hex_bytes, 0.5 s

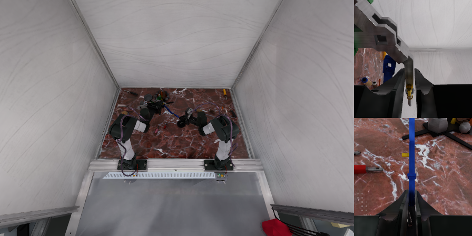R 43 885 530, -86 15 49, 49 -5 87, 8. L -110 791 611, 35 -3 94, -4 -100 -1, 10. Camera 964, 1 86 51, 100 -1 0

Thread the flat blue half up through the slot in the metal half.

8017FD802808807801FFF800800800800800800FFF
